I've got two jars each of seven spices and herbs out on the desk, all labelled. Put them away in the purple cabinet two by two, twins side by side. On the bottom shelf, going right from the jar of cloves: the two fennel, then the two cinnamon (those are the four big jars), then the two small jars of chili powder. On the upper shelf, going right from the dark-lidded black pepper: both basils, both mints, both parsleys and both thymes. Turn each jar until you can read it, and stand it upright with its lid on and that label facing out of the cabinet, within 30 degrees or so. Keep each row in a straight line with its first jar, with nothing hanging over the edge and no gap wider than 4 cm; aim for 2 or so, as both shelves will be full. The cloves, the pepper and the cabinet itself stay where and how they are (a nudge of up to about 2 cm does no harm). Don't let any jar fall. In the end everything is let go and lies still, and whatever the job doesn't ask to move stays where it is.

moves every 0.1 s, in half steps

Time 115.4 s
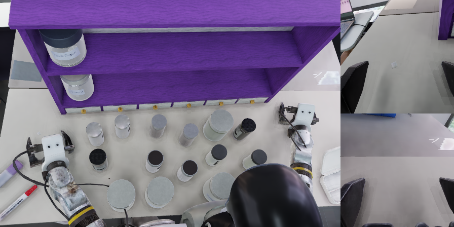C565 R638708358525534591596477483081e610678276 L441703322457535583590523537081e489680248

R488500500500492500484
R476500499500484500484
R470500498498478500491
R472498497498478502500
R474494495496478501500
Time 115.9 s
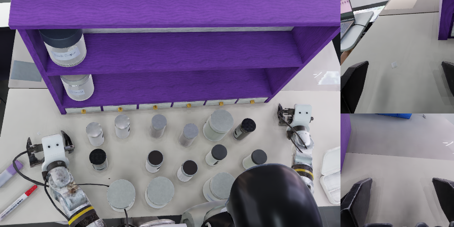C565 R633708358513535593597477495066e611678275 L441703322457535583590523537081e489680248

R477492493494478503500
R481492492492476503500
R481494492489476505500
R481492488488476502500
R480490485483474504500
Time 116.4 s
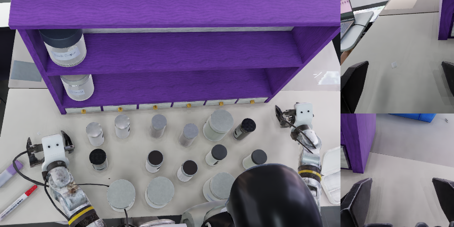C565 R628705356495541591596478515066e615676273 L441703322457535583590523537081e489680248

R474488483479468503500
R468490480473466503500
R467492476472466500500
R463496473468468500500
R462496467466470498500
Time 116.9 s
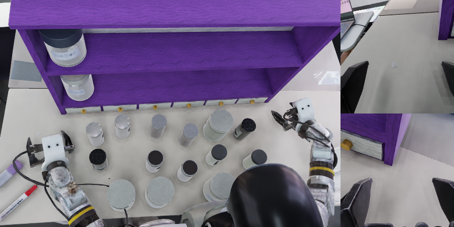C565 R621703352473558577588484544066e620670273 L441703322457535583590523537081e489680248

R461500459462474497500
R455500444462476495500
R454494436463476493500
R468492454476484495500
R458474450480480498500
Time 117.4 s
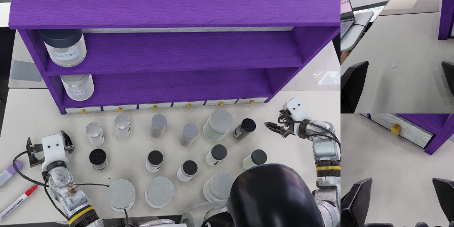C565 R612701341464576554577492563066e624665272 L441703322457535583590523537081e489680248

R447456439480472498500
R430436429482468498500
R424430432486470500500
R421426440490478503500
R424424446492484501500
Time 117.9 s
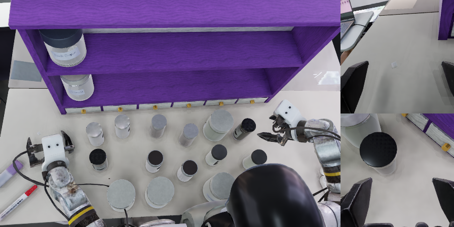C565 R596687327455582537560497580066e628658271 L441703322457535583590523537081e489680248

R454450466494494501500
R486478482
R506498497496506501500
R508496503
R507496505
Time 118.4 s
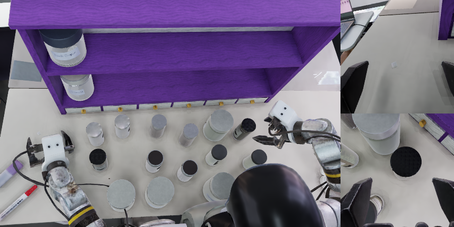C565 R592683324454583533558500582066e628656273 L441703322457535583590523537081e489680248

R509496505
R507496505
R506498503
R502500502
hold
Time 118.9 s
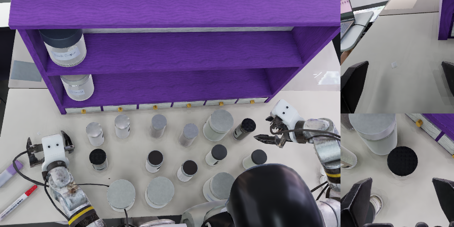C565 R592683324454582534559500580066e628656273 L441703322457535583590523537081e489680248

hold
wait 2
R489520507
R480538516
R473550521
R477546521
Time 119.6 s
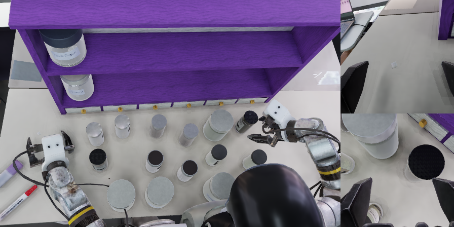C565 R589689326453582533559501580066e626659275 L441703322457535583590523537081e489680248

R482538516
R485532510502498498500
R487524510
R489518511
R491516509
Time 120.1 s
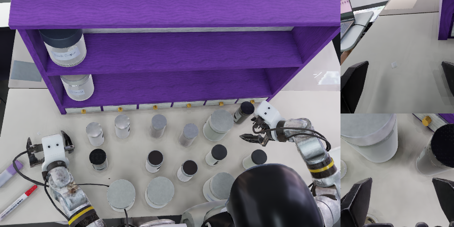C565 R586695329454582533559501581066e624663276 L441703322457535583590523537081e489680248

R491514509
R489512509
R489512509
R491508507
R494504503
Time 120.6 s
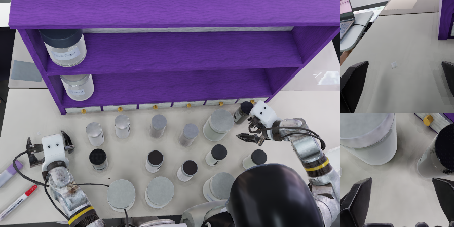C565 R585698330454582533559501581066e623664277 L441703322457535583590523537081e489680248

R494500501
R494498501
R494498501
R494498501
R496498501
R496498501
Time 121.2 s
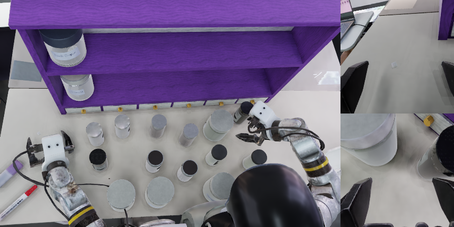C565 R585698330454582533559500581066e623664277 L441703322457535583590523537081e489680247

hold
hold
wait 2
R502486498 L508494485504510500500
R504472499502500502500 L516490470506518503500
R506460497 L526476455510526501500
